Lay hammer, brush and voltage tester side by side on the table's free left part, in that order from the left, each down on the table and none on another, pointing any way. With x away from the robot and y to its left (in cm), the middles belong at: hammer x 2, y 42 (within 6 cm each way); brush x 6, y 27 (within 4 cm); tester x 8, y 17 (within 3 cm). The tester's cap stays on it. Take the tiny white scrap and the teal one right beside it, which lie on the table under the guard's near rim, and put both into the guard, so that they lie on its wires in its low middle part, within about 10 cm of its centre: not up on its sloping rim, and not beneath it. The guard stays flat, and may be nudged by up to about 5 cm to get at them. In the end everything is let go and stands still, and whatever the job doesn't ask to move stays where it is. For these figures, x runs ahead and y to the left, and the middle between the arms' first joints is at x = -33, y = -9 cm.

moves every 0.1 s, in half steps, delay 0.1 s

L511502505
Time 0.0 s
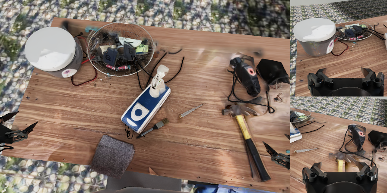C568 R614682287478558578596498529088e594653147 L389683308536558573589501455088e382647166

L521506509498502500500
L549512518496504501500e479460513
L564514524496506502500e470448520
L590526527492510503500
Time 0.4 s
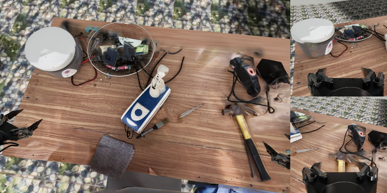C568 R614682287478558578596498529088e594653147 L395685312536560572589502454088e378644169

L604528537492510503500
L620530541492512503500e439468576
L624530542492512503500e434456595
L626536538490512503500
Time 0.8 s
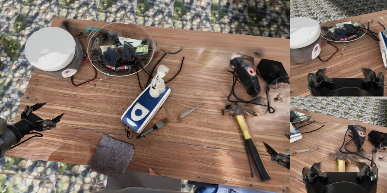C568 R614682287478558578596498529088e594653147 L416690321538564567587501450088e368638183

L626534538490512503500
L625530534490512503500e449474648
L625526528488512504500e460470660
L623524512484510504500
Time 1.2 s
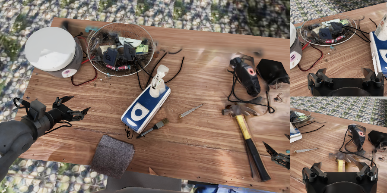C568 R614682287478558578596498529088e594653147 L440696329540569560584499445088e358633211

L623520500484506504500
L625512484480504505500
L625508468478504503500
L624500464478502503500
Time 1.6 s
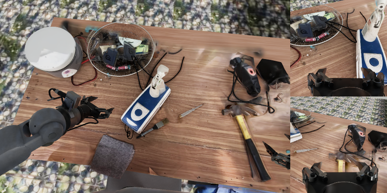C568 R614682287478558578596498529088e594653147 L464700326539578548583493445088e359629244

L624500458476500503500
L622500460477504507500
L612504465479506509500
L602508475481512512489e606446629
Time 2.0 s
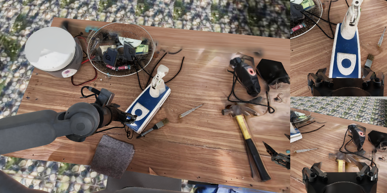C568 R614682287478558578596498529088e594653147 L487701317536587533583486446088e373623275

L590514478484516514489e611444611
L573520490489524522479
L564528494489532526485
L558532498489538528476
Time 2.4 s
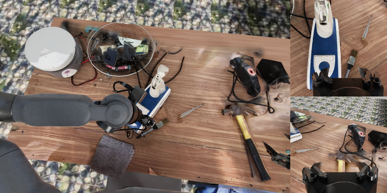C568 R614682287478558578596498529088e594653147 L504706312527595517574491433067e397612296

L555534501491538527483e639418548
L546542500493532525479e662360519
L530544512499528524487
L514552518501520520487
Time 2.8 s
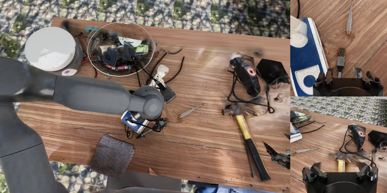C568 R614682287478558578596498529088e594653147 L515714310515599505555496417043e423599303

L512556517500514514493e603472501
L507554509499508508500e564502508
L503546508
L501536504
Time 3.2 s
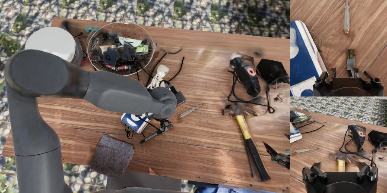C568 R614682287478558578596498529088e594653147 L517724312508600504550500413036e440592304

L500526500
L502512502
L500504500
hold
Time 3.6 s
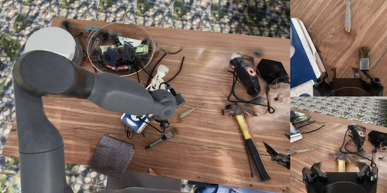C568 R614682287478558578596498529088e594653147 L517727312508600504550499413036e441595305

hold
L499502494
L498502488502500498500
L496500470503500494500
L495500458505500491500
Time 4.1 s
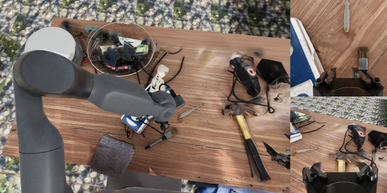C568 R614682287478558578596498529088e594653147 L517727309511599506550499414036e440595305

L493500444507502489493
L494498436506504487493
L492498437507504489493
L493500444505502491500e469522506
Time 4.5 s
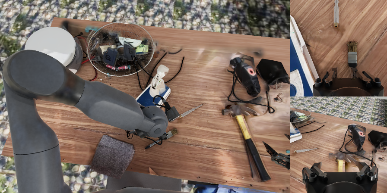C568 R614682287478558578596498529088e594653147 L516727299519598511550500413029e435595305

L495500458503502494500e469530510
L498502468499500494500
L500500484
L499500494
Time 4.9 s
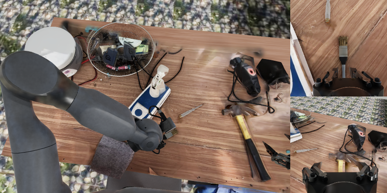C568 R614682287478558578596498529088e594653147 L515727293523597512549499413028e432598306

hold
hold
L498504500
L498510500
L496520501500502500500
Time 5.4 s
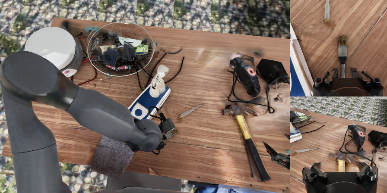C568 R614682287478558578596498529088e594653147 L516728293523597512549499413028e431600306

L496528501e490540513
L496524501e488542514
L500516498
L502506502
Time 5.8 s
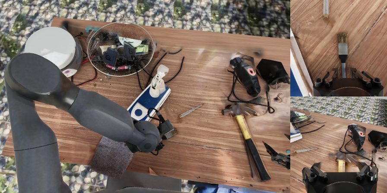C568 R614682287478558578596498529088e594653147 L515732293523596512548500412028e430604308

L500504502
L498504500500500500473
L498504500500500500473
L498504500500500500483
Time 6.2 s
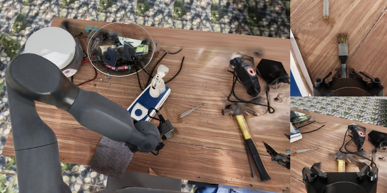C568 R614682287478558578596498529088e594653147 L515732294523596512548500412010e430605308

L500502500500500500491
L500502500500500500491
L500502500500500500491
L500490500
L498478500
L494454503
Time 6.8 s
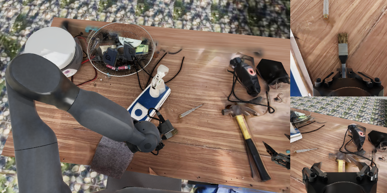C568 R614682287478558578596498529088e594653147 L515731293523597512548499412010e428603307

L491438505e463464479
L487438510e460462475
L485446512
L491468507
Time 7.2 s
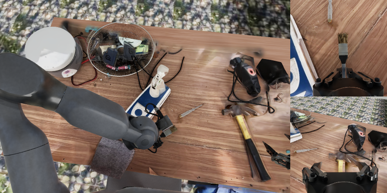C568 R614682287478558578596498529088e594653147 L512720295523597512548499412010e423598304

L498486502
hold
hold
hold
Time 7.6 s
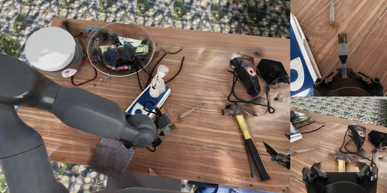C568 R614682287478558578596498529088e594653147 L512718295523596512548500412010e419596302

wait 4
L493492507498500498491
L485484512496500497491
Re505458491 L471470526491498491491
Re505446489 L460460533488496487491e418466446
R502504498 L436452549488488485491e402460426
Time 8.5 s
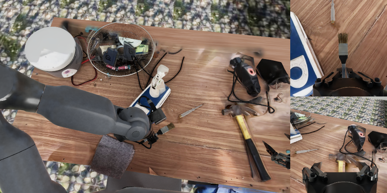C568 R614682287478558578596498529088e595649146 L507713297530595505548490413010e408595295

L417450557491484489491
Re505452493 L401462557493474491491
Re505438493 L394472552495468493491
L385488543498460496491e419490404
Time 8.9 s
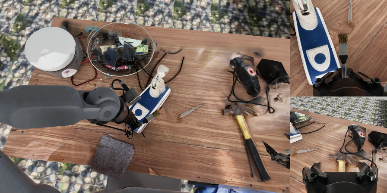C568 R614682287478558578596498529088e595644145 L488705308535594505560481422010e387592279

L380498540500454500491e437486403
Re504456498 L374504537502454504491
Re504448498 L374506537502452504491
R500512502496500499500 L379512530501454504491e453516417
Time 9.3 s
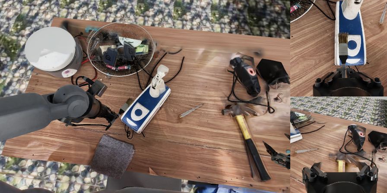C568 R614682287478558578596498529088e596639145 L463705316530594517582483445010e373594261

R499518506496502499500 L381516530501458504491e468506427
R498538512492504499492 L377526528501460510491
R496556515488504500492e531454522 L376534526502462512491
R493576521482504498486e547448538 L383546517500468514491
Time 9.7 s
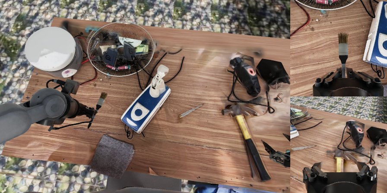C568 R616689289481563576596498526081e600636148 L440710321519595524595489470010e367596250

R493590523477506497490 L387554515500470514490e509476495
R491598525480506499486 L401560511500476512490e522460517
R489600526480504501490 L406564508498482514491
R494592519482504500489e552480560 L432564505497488510490
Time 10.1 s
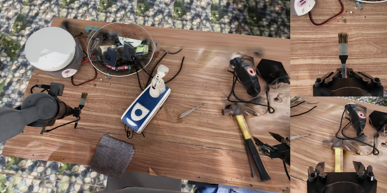C568 R615707294486574566597499523065e610631158 L420721324507596527599497486010e367596249

R498578516488504500494e543480555 L450560504499492506490
R499564506492504501495 L470548502e515494534
R496550502494504501500 L484538502e521486536
R498534500 L486524500
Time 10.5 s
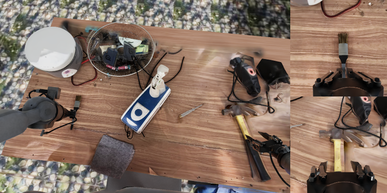C568 R615719297488578561598498521058e617630166 L414730325504596527599499490010e368597253

R496522499 L492516499
R500512498 L496506502500500500514
R500508498 L496502502500500500514e507492509
R498504498 L496502501498500502512e507492509
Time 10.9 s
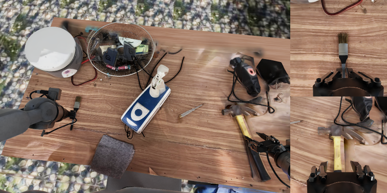C568 R615721298488578561598499521058e618630168 L414732325504596527599498489019e369596256

R498504498 L492504497498498502505
R498504498 L494504499
R498504498 L494504499
R498504496 L494504497
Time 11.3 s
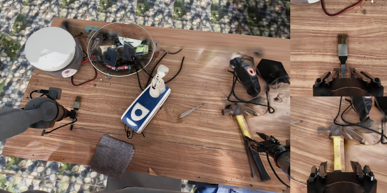C568 R615722297488578561598499520058e618630168 L414732325504596527599499490023e370596256

L494504497
L494504497
L496504497
L496504497
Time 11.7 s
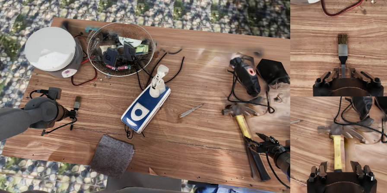C568 R615722297488578561598499520058e618630168 L414732325504596527599499490023e370595255

L494504497
L494504497
L496504497
L496504497
R502504502 L496492499
R502508502 L496480499
R502520502 L506460499500506500500
R502530502 L518446500502512500500e522448483
R504534499 L534436496504520498505e530436480
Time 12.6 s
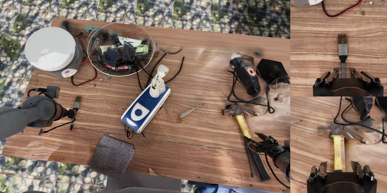C568 R615725298488578561598499520058e619630170 L415726324505596526599498487024e371591252

R504534499 L543432490501528496505
R504526499 L556438483501538494509
R502520498 L567444485505544491507e530450480
R502510498500500500460 L576454478503548492510e537446491
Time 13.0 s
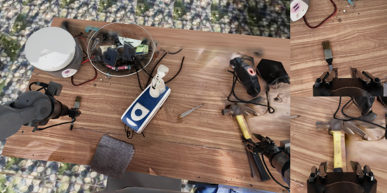C568 R615730298488578561598499520058e621630172 L427713321517595525592493462033e375583248

R502506498500500500460 L573458474503550494507
R504502499500500500460 L583462469503552494508
R502504498498500500470 L588464466505552493505e537460505
R502504498498500500469 L596470459507552495505e550450516
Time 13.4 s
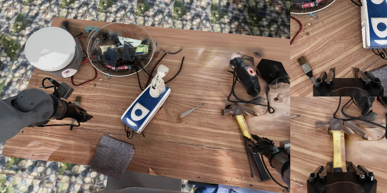C568 R615730298488578562598499520031e621630172 L444705316531593519572491431042e380577247

R502504498500500500469 L595478453508552499500
R502494498 L602486446508550497500
R502484498 L604488446510548499500
R500458498 L590492448508542499500e540476531
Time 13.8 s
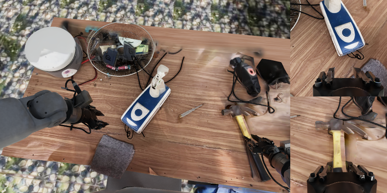C568 R615730297488579561598500520031e620630171 L463702307537592514544496410045e387571251

R494434503 L577492456508536499500e540478529
R489428509 L550496469504524501500
R487438508 L535498477502518502500
R489462507 L517500488502510500500
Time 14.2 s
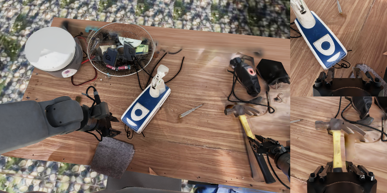C568 R614720296488579560598500520031e618629167 L475700301539591510526500403045e391568255

R495478509 L505502493
R497488508 L501502496
R499488508
R497488508
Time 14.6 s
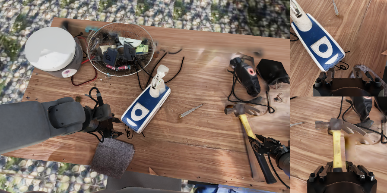C568 R614718296488579560598500520031e617629166 L475700300540591510524500403045e392568256

R497488508
R499492506
R501494504
R501496504
